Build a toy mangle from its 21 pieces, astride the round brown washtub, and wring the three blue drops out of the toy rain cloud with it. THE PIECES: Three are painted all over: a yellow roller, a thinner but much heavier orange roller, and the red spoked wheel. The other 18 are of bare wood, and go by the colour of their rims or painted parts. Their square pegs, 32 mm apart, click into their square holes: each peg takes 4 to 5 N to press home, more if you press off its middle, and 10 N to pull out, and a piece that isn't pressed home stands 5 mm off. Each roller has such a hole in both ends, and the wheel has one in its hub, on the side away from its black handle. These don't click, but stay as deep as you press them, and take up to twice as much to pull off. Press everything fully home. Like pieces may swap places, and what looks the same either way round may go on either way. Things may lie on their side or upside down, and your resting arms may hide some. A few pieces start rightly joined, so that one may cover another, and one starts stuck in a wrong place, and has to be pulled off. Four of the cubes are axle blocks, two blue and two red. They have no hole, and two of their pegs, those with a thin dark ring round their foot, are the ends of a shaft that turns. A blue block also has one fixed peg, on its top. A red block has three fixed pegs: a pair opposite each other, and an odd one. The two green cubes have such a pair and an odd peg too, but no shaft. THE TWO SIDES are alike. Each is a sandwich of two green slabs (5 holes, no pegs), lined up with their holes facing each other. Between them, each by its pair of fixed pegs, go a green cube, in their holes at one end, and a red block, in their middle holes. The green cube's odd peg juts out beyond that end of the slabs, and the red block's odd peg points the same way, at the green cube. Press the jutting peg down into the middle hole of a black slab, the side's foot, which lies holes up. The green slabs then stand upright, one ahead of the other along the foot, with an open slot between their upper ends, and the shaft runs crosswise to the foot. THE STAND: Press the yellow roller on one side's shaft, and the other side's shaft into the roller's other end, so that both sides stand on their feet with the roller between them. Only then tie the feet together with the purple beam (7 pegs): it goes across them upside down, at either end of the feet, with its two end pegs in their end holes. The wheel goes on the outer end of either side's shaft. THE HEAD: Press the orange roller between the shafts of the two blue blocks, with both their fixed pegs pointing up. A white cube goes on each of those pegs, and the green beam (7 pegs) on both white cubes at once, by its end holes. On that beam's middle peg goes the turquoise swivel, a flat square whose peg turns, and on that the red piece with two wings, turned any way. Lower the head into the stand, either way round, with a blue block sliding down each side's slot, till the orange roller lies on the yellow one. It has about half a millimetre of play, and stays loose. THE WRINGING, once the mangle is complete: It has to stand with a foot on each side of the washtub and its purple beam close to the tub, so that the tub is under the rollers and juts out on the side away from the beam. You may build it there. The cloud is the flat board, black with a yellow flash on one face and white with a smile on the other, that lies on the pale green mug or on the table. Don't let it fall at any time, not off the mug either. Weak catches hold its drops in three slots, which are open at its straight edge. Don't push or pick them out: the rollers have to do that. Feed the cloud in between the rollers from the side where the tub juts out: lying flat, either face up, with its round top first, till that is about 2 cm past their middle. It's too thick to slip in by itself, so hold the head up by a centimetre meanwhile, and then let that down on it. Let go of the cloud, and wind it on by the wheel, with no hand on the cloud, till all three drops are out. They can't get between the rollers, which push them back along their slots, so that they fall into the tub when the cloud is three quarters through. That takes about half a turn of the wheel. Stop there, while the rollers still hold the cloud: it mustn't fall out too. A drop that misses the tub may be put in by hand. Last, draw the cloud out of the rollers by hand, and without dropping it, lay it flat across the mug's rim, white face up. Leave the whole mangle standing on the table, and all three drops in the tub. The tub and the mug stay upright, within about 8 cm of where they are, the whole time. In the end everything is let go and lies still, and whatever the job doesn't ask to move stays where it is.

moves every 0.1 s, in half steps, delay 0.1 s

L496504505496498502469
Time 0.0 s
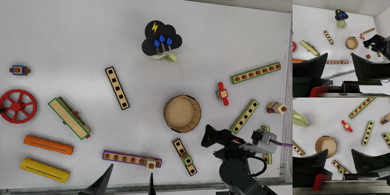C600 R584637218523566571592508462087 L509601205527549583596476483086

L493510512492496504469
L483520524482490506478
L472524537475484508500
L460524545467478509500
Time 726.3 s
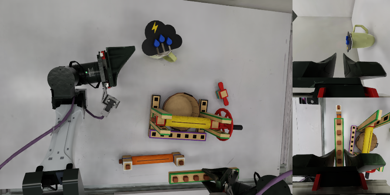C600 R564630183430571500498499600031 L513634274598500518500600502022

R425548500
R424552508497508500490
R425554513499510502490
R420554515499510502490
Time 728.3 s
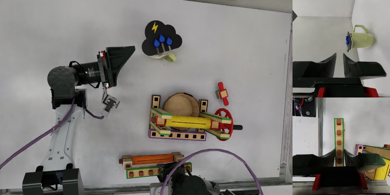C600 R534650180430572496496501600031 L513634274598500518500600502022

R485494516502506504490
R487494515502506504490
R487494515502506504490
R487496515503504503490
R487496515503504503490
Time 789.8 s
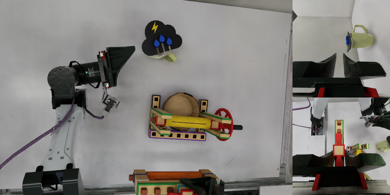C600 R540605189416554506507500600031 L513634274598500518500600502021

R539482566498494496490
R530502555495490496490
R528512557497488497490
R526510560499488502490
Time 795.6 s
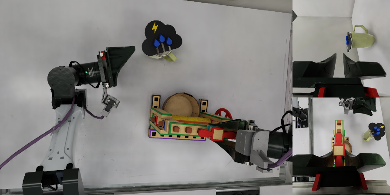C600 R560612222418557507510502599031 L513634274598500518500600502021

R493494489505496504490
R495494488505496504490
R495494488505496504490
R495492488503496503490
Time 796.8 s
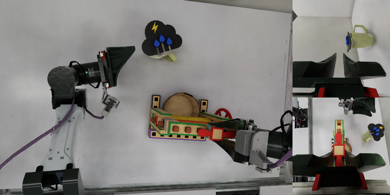C600 R559612222418556507509501600031 L513634274598500518500600502021

R497492495
R498496496
R500496497
R500496497
R498496499
R498496499
R500496497
R498496499
R500496497
R500496497
R498496499
R498498499
R498500499
R498504499
R498508499
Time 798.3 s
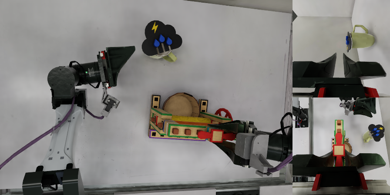C600 R559612221418556507509501600031 L513634274598500518500600502021

R502508501
R505506504503502503490
R505506504
R505508504
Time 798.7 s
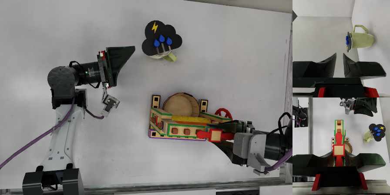C600 R559613221417556507508500600031 L513634274598500518500600502021

R502512504
R501514506
R501514506
R502516507
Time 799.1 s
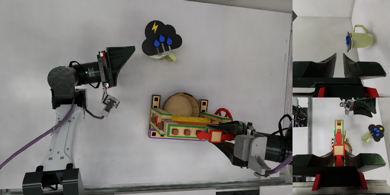C600 R559614221417555508508499600031 L513634274598500518500600502021

R502512507
R502510507
R501508506
R501508506
R501508506
R501508506
R501508506
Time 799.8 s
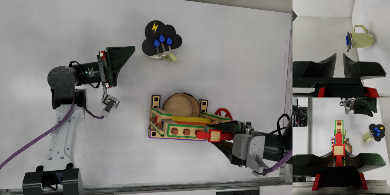C600 R559614221417555508508499600031 L513634274598500518500600502021

R501506506
R499506504
R499506504
R499506504
R499504504
R499504504
R499504504
R499504504
R499504504
R499504504
R499504504
R499506504
R499510504
R497518503
R494524501500498500490
R496530499
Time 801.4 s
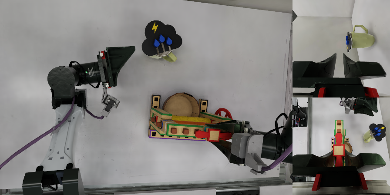C600 R559616221417555507509500600031 L513634274598500518500600502021

R496532499
R497532497
R497532497
R497528497
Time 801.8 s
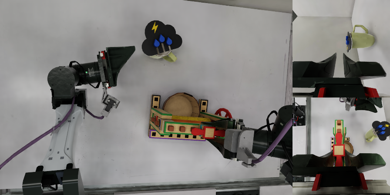C600 R559622221417555507509501600031 L513634274598500518500600502021

R498526496
R500514497
R500512497
R501510496
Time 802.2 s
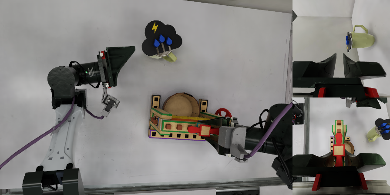C600 R559626221417555507509501600031 L513634274598500518500600502021

R501510496
R501508496
R503506497
R503506497
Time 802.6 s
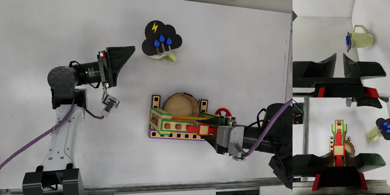C600 R558628221416554506508501600031 L513634274598500518500600502021

R503506497
R501508496
R504510495
R504512495
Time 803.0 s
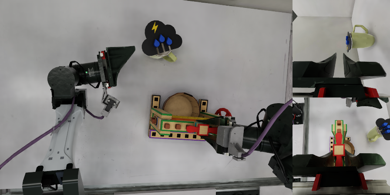C600 R558628221416554507508501600031 L513634274598500518500600502021

R504514495
R503516497
R504518498
R504518498
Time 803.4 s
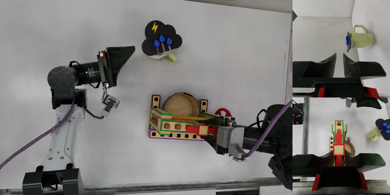C600 R558628221416553507509500600031 L513634274598500518500600502021

R504518498
R504518498
R505518497
R504518498
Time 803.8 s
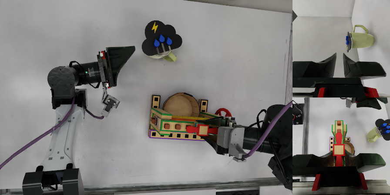C600 R558628221415553507508500600031 L513634274598500518500600502021

R504518498498500493490
R504518498498500493490
R504518498498500493490
R504518498498500493490
R504518498498500493490
R504518498498500493490
R504518498498500493490
R504518498498500493490
R504516498498500493490
R504516498498500493490
R507512501498502493490 L499504502
R512508502498502493490 L500508503
R513504503498502493490 L503522503
R514500501498502493490 L506536505503502500500
R514500501498502493490 L509550508
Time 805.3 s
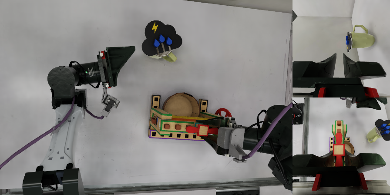C600 R558628221415553507508499600031 L513634274598500518500600502021

R516498503497502495490 L514556509503504500500
R516498503497504495490 L515540507
R514498501497504495490 L518522507506504499500
R513498500497504495490 L517512504507504501500
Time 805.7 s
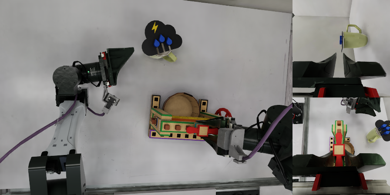C600 R558628221415553507507499600031 L513643275598500517500600501021

R513498500497504495490 L517512504506504499500
R513502500497504495490 L515516504
R513504500497504495490 L515516504
R513510500497504495490 L513514503
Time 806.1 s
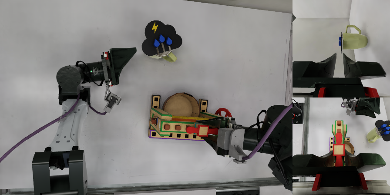C600 R558628221415553507507499600031 L515644275599500516500600503021

R513512500497504495490 L510508503
R513516500497504495490 L506504505
R513518500497504495490 L506506505
R513518500497504495490 L506506505
